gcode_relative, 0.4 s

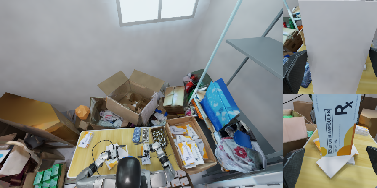R 209 -12 164, -9 99 -5, 99 9 14, 82. L 204 67 182, 16 -98 -8, -97 -15 -18, 75. Camera -49 -63 1125, 67 -3 -74, -7 -100 -3

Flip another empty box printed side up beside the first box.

T1 G91 G1 X0.5 Y4.8 Z-0.7 A0.2 B-0.1 C1.2 S82.2
T2 G91 G1 X-1.5 Y-2.9 Z3.4 A-2.6 B-0.5 C-0.3 S65.2
